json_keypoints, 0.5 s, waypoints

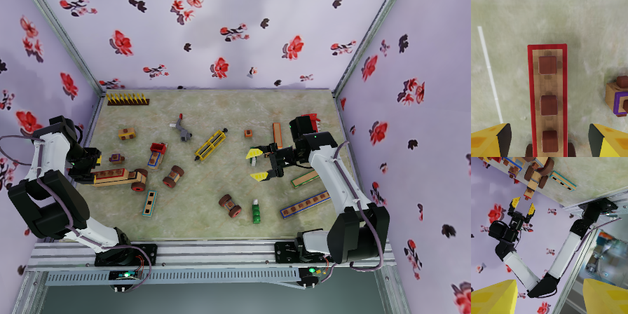R 220 -115 236, -6 92 -38, -86 -24 -44, 48. L 266 431 105, 3 3 -100, 100 -1 3, 57. Camera -121 -44 912, 48 -3 -88, -2 -100 2
{"right": {"points": [226.8, -226.0, 282.5, 249.5, -107.4, 251.4, 190.8, -123.5, 221.3]}, "left": {"points": [262.6, 427.6, 224.5, 304.7, 430.2, 105.7, 227.5, 431.3, 103.5]}}

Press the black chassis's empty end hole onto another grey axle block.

{"right": {"points": [226.4, -225.6, 282.6, 249.2, -106.9, 251.7, 190.6, -123.0, 221.4]}, "left": {"points": [267.2, 437.7, 180.4, 305.4, 439.7, 60.3, 228.0, 439.1, 60.6]}}
